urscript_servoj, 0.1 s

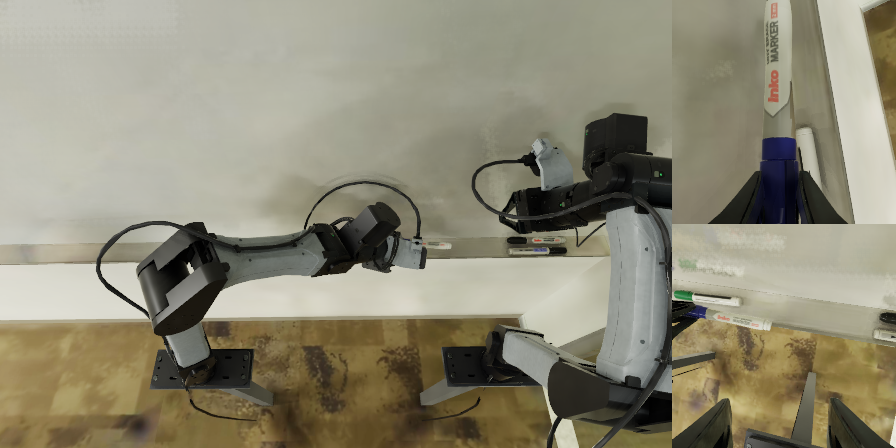R joints -11 65 87 -91 -17 -15, 202 -296 279, 38 23 -89, 17 -97 -17, 49. L joints -62 104 66 -5 -4 48, 242 -115 100, 41 -60 -69, -81 11 -57, 18. Camera -131 7 844, 49 2 -87, -1 -100 -2
servoj([-0.1874, 1.1329, 1.5126, -1.5925, -0.3006, -0.2701]) # right
rq_move(129) # right
servoj([-1.0756, 1.8078, 1.1460, -0.0956, -0.0697, 0.8383]) # left
rq_move(209) # left

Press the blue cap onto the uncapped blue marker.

servoj([-0.2417, 1.1496, 1.5546, -1.5680, -0.2461, -0.3105]) # right
rq_move(126) # right
servoj([-1.1170, 1.9166, 1.2040, 0.0139, -0.0957, 0.7646]) # left
rq_move(255) # left
